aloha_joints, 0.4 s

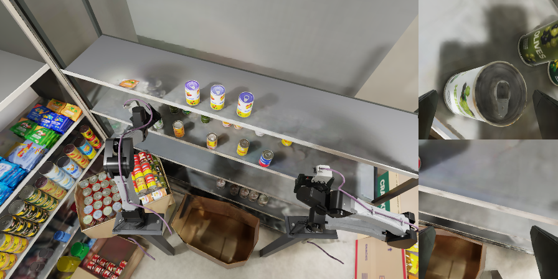R joints 71 28 33 -69 61 60, 156 -357 149, 90 -8 -43, -9 -100 0, 87. L joints 3 113 69 17 -1 -36, 545 407 90, 89 6 -46, 32 -80 51, 86. Camera -242 69 1100, 54 1 -84, 2 -100 0
[0.047, 1.977, 1.202, 0.300, -0.021, -0.624, 0.99, 1.239, 0.484, 0.582, -1.200, 1.064, 1.044, 1.00]

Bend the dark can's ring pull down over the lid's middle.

[0.044, 1.978, 1.206, 0.304, -0.046, -0.639, 0.57, 1.239, 0.484, 0.582, -1.200, 1.064, 1.044, 1.00]
